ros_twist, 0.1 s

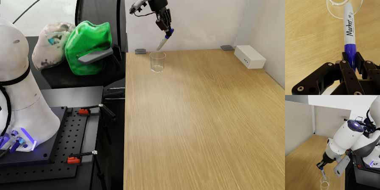R 522 359 212, 39 -8 -92, 43 89 11, 20. Camera 336 -451 523, 6 77 -64, 100 -8 -2

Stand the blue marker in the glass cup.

twist: {linear: {x: -0.020, y: 0.036, z: 0.002}, angular: {x: -0.13, y: -0.10, z: 0.15}}
gripper: {position: 0.000}
